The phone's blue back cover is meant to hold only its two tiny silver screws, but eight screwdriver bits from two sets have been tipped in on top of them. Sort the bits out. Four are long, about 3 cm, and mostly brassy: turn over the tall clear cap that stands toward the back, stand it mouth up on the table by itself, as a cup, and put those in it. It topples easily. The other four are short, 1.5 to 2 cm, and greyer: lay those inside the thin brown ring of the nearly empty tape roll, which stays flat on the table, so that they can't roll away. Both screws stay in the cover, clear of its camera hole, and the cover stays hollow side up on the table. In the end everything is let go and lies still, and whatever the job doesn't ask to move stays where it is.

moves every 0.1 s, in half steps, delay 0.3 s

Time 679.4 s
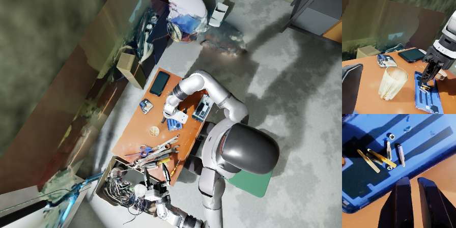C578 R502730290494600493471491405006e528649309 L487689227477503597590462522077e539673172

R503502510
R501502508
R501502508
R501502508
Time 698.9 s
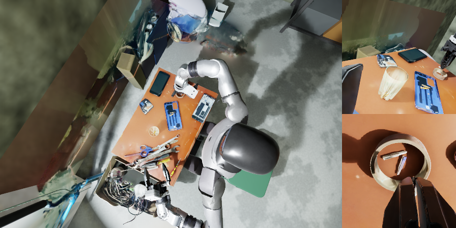C578 R516729325495600496452494412002e545650322 L487689227477503597590462522078e539673172

R503502504
hold
hold
hold
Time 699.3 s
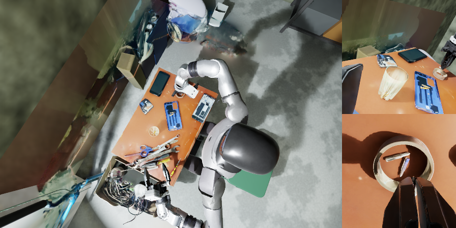C578 R517729326496600497452495412002e545650322 L487689227477503597590462522078e539673172

R500510500
R502518498
R500522500
R500518502
R498512502
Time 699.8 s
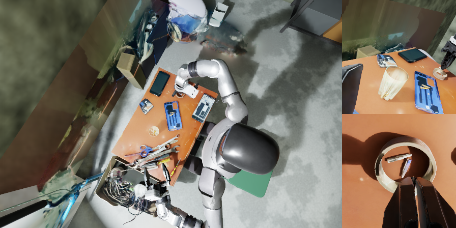C578 R517731326497600496452495412002e544651322 L487689227477503597590462522078e539673172

R498512502
R498514502
R500512502
R500506504500500500514
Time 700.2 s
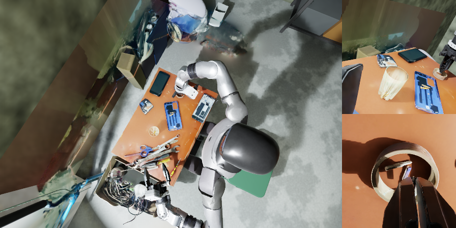C578 R517734326496600496452495412002e544653322 L487689227477503597590462522078e539673172

R500502502500500500506
hold
hold
hold
